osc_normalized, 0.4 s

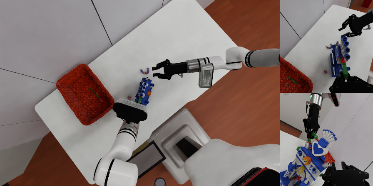R 460 -66 221, 52 84 -15, 72 -33 61, 23. L 390 83 223, 28 -42 -86, -83 -55 0, 10. Camera 381 80 825, 8 -6 -100, -61 -79 0

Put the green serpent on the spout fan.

[0.000, 0.000, 0.000, 0.000, 0.000, 0.000, 0.24, 0.020, -0.034, 0.004, 0.000, 0.000, 0.000, 1.00]
